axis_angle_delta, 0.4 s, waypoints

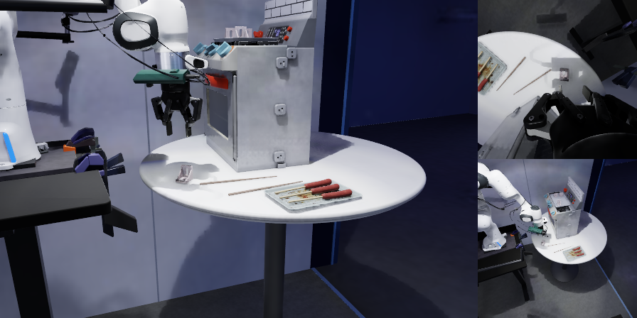R 413 -123 138, 3 2 -100, -72 70 -1, 55. Camera 134 -1094 367, 41 86 -29, 90 -43 0

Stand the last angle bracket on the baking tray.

position: 1.1 -0.6 -11.7; rotation: -0.17 0.32 -0.93 4.3; gripper: 5.5
